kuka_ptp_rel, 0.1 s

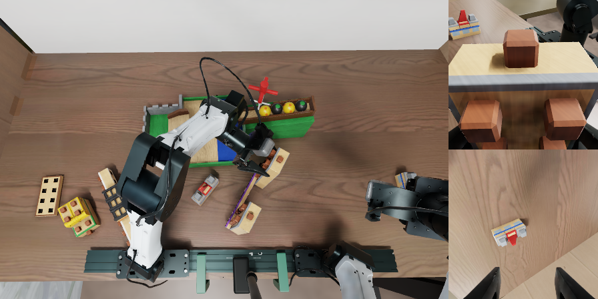R joints -28 50 75 -85 0 -109, 147 -329 296, 44 -24 -87, 87 -11 47, 38. L joints -31 122 86 -59 70 92, 255 -78 156, -49 -81 -33, -86 50 4, 63. Camera 60 37 806, 34 2 -94, 0 -100 -2

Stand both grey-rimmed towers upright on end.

R: GRIP(37.1)
L: PTP_REL {A1 -0.05, A2 0.02, A3 -0.48, A4 1.09, A5 -0.14, A6 -0.29}
L: GRIP(49.1)
